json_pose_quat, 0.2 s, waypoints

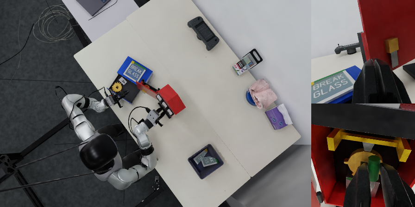R 369 7 202, 98 11 -15, 12 -99 10, 11. L 266 203 141, 96 -20 22, -16 -97 -19, 0. Camera 229 -99 1504, 9 12 -99, 80 -60 0
{"right": {"position": [0.369, 0.007, 0.202], "rotation": [0.002, -0.754, -0.079, -0.653], "gripper": 0.011}, "left": {"position": [0.266, 0.203, 0.141], "rotation": [0.004, 0.612, -0.124, 0.781], "gripper": 0.000}}

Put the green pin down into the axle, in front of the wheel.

{"right": {"position": [0.378, 0.016, 0.218], "rotation": [0.002, -0.715, -0.003, -0.699], "gripper": 0.000}, "left": {"rotation": [0.005, 0.612, -0.124, 0.781]}}
